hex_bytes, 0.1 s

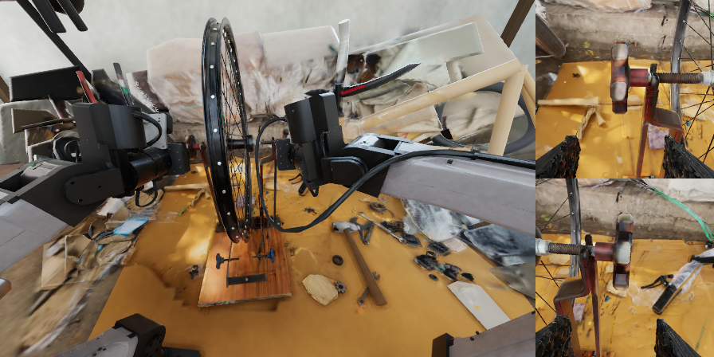R 57 172 428, -9 24 97, 100 0 10, 53. L -239 168 411, -6 24 97, 100 0 6, 53. Camera 556, -2 52 85, 100 4 0

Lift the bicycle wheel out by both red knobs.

7FC7FB82380080080073280E8068147FF80A7FD731
